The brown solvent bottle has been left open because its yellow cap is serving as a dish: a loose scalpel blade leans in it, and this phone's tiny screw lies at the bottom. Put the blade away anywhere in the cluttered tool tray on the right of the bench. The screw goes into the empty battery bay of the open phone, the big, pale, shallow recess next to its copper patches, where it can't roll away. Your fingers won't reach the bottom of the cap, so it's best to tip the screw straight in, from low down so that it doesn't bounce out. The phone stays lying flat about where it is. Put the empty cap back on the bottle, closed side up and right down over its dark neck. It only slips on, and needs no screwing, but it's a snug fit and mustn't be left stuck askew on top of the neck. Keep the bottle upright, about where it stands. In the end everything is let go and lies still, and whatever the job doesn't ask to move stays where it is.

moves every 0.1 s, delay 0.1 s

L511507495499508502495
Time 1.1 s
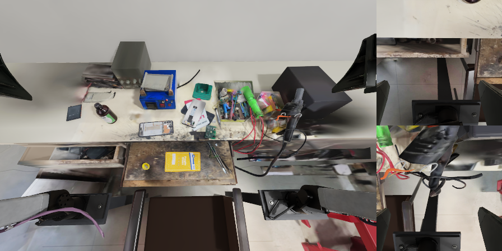C563 R609565307497587549600502501087 L389565301501589546600498503087

L521515491498516504495
L529519487499522506491
L530515485501525507493
L529513483502525508490
L529514485501526508494
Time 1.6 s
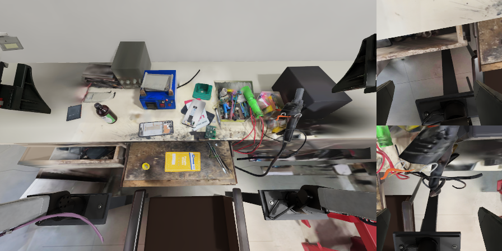C563 R609565307497587549600502501087 L400574296509591540597501477074

L528516485501526508491
L527517486501525508494
L527517485501525508491
L527516486501525508494
L526516487501525507491
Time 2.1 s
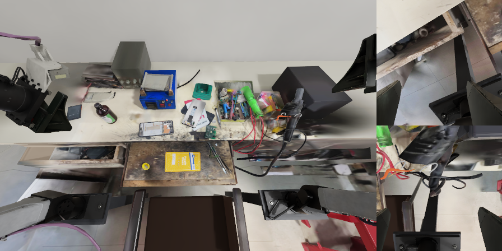C563 R609565307497587549600502501087 L412582290514593533584507447062

L526517487501524507494
L526518487501524507491
L526518487501525507494
L524518488501525506491
L524519489501525506494
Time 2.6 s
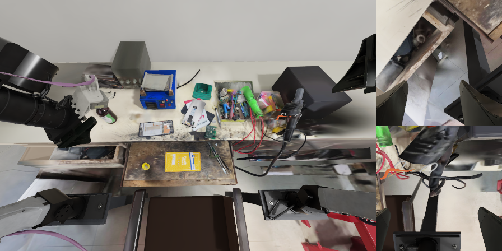C563 R609565307497587549600502501087 L426593284516596524557511419048

L525522489501525506491
L525524489500525507494
L525527489499525507492
L525529490499525507495
L524529489499525507493
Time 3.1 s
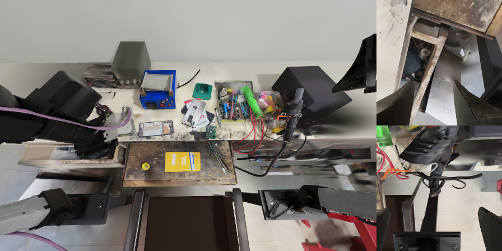C563 R609565307497587549600502501087 L437603278516597517526512404035

L523529489499525507495
L523529490498525507492
L523530490498526507495
L524531490498526507493
L524531489498527507495
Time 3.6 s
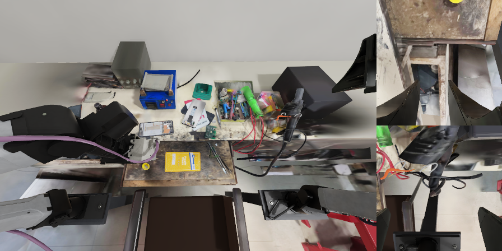C563 R609565307497587549600502501087 L446614274512599509495510401026

L523531489498527507492
L522531489498527507494
L517535492498526506495
L512537494499524505500
L506532496499520505500
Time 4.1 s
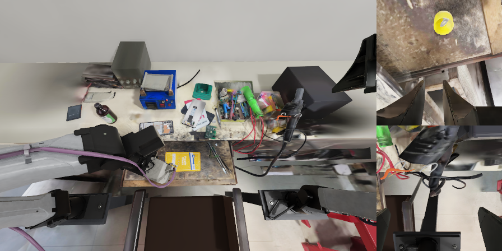C563 R609565307497587549600502501087 L456628270505600503462505407016

L503527497499516505500
L502523499499513503500
L500521499499511502500
L499518498499510502500
L500515498500509502500
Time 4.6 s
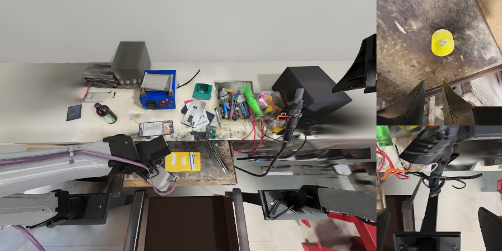C563 R609565307497587549600502501087 L457639270501600501447501415016

L501513498500507502500
L501511498500507502500
L500511499500506501500
L500511499500506501500
L499510499499505501500
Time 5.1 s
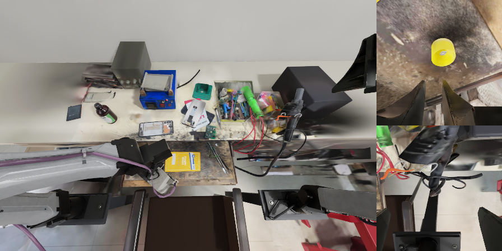C563 R609565307497587549600502501087 L457643269500600500441500419016

L500507499499504501500
L500505499500503501500
L501503499
L501503499
L500502499
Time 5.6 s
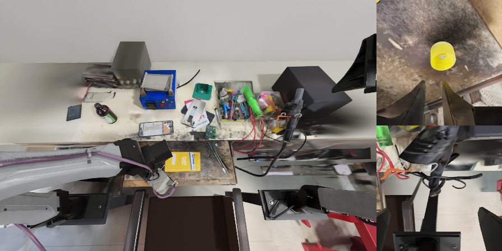C563 R609565307497587549600502501087 L456645269499600500439499421016

L500502499
L500502499
L501502499
L500502499
L500502499
L500502499
L501502499
L501502499
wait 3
L498506497
L497511495
L496512493
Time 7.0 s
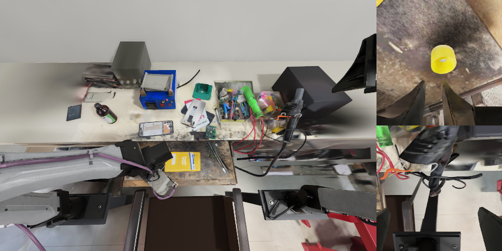C563 R609565307497587549600502501087 L457646269499600500438500422016

L496511494
L498506496
L498505498
L499506499
L499508499
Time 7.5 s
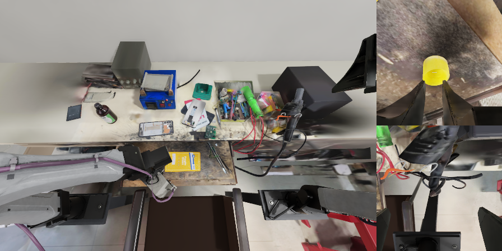C563 R609565307497587549600502501087 L456650267499600500437499423016

L498509499
L499507499
L499503499
hold
hold
